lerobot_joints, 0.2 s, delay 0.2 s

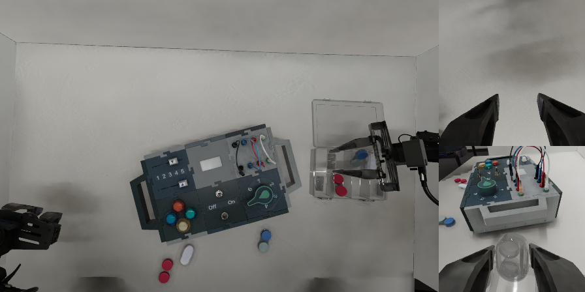R joints -23 45 -1 51 92 -138, 402 -274 103, -15 90 -41, 99 12 -8, 40. L joints 16 4 41 0 45 -150, 280 379 113, 0 1 -100, 26 97 1, 39. Camera 420 9 631, 3 -2 -100, 1 -100 2
{"right_j1.pos": -22.9, "right_j2.pos": 44.9, "right_j3.pos": -0.6, "right_j4.pos": 51.0, "right_j5.pos": 92.0, "right_j6.pos": -137.9, "right_grip.pos": 58, "left_j1.pos": 15.8, "left_j2.pos": 3.8, "left_j3.pos": 41.3, "left_j4.pos": 0.1, "left_j5.pos": 44.6, "left_j6.pos": -149.7, "left_grip.pos": 57}

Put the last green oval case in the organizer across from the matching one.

{"right_j1.pos": -23.0, "right_j2.pos": 46.9, "right_j3.pos": -1.3, "right_j4.pos": 50.9, "right_j5.pos": 91.2, "right_j6.pos": -139.1, "right_grip.pos": 39, "left_j1.pos": 15.8, "left_j2.pos": 3.8, "left_j3.pos": 41.3, "left_j4.pos": 0.1, "left_j5.pos": 44.6, "left_j6.pos": -149.7, "left_grip.pos": 58}
